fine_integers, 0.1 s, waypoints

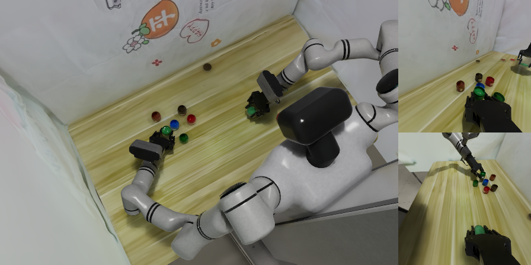R 260 -68 67, 7 50 -86, 99 -14 0, 35. L 370 232 41, 54 -65 -54, -77 -64 0, 34. Camera 1 344 1247, 24 -17 -96, -57 -82 0
25983,-6841,6731,-20662,-17966,-5649,3460,37036,23244,4112,22087,-10404,12128,3380

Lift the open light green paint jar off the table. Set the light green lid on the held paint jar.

27506,-7575,7409,-20809,-17801,-5652,1958,37013,23140,4709,22136,-10363,12164,1950
